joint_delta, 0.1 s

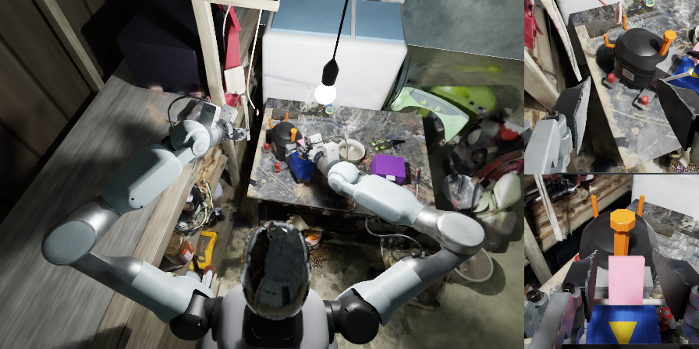R joints -122 -36 91 109 112 -11 24, 656 -105 227, 82 40 -41, 44 -90 0, 41. L joints 84 45 -79 -101 -143 41 -18, 583 121 385, 68 -35 -64, -46 -89 0, 50. Camera -97 19 1188, 52 2 -85, 3 -100 -1

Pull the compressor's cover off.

R553584502582507452514493 L500500500500500500500499
